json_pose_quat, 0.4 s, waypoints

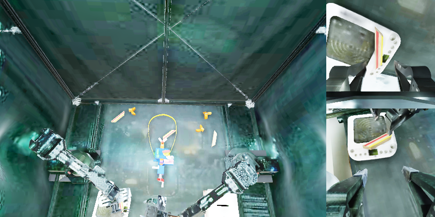R -233 86 136, 20 80 -57, 97 -23 1, 51. L -196 220 109, -23 -7 -97, 30 -95 0, 47. Camera -226 20 1231, 44 -2 -90, 1 -100 2
{"right": {"position": [-0.233, 0.086, 0.136], "rotation": [0.285, -0.695, -0.550, -0.366], "gripper": 0.051}, "left": {"position": [-0.196, 0.220, 0.109], "rotation": [0.018, 0.981, 0.152, -0.121], "gripper": 0.047}}

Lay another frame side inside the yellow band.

{"right": {"rotation": [0.286, -0.694, -0.550, -0.366], "gripper": 0.052}, "left": {"position": [-0.200, 0.220, 0.084], "rotation": [0.020, 0.981, 0.149, -0.124], "gripper": 0.043}}
